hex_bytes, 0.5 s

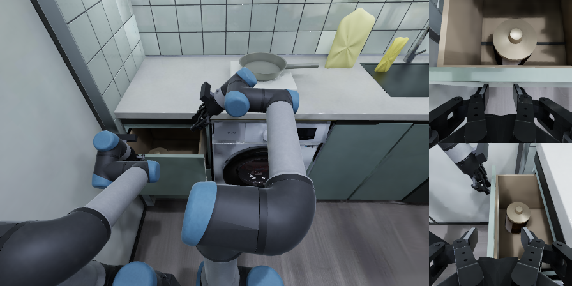R -96 588 668, -70 72 2, 4 0 100, 60. L -386 788 624, 1 92 40, 100 0 -3, 35. Camera 1496, -2 73 68, 100 2 0

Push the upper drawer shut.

7FA8007C07E57FE81C4BD9537FE8A07FD8CE802966
